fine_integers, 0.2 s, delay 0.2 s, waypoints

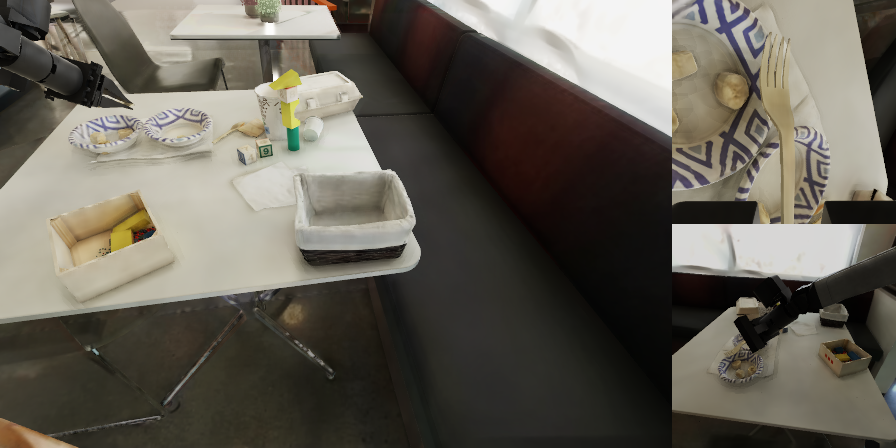R 617 55 111, 72 7 -70, 70 -7 71, 5. Camera 102 -530 410, 70 18 -69, 28 -96 3
61747,5482,11085,18177,17395,8341,533

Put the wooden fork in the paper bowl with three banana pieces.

61374,5625,6438,18694,17686,8468,0
